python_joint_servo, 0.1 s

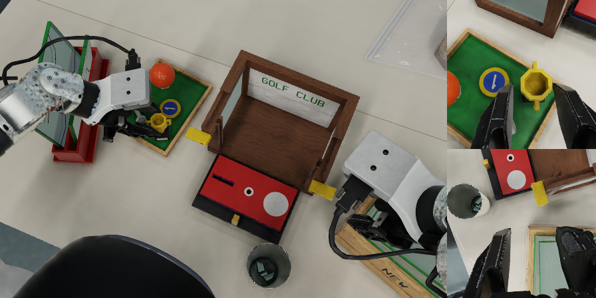R joints -97 -75 57 -12 41 64 73, 278 -122 191, 9 41 -91, 98 -22 0, 39. L joints -39 77 -34 6 -43 19 -50, 305 195 56, 36 -61 -71, -86 -51 0, 34. Camera 99 -34 681, 32 17 -93, 46 -89 0
right.servo_j([-1.696, -1.308, 1.001, -0.205, 0.709, 1.115, 1.269])
right.gripper.move(0.039)
left.servo_j([-0.686, 1.349, -0.586, 0.102, -0.748, 0.324, -0.877])
left.gripper.move(0.034)

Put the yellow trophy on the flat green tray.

right.servo_j([-1.697, -1.308, 1.001, -0.205, 0.709, 1.115, 1.269])
right.gripper.move(0.040)
left.servo_j([-0.698, 1.468, -0.530, 0.034, -0.829, 0.378, -0.932])
left.gripper.move(0.075)
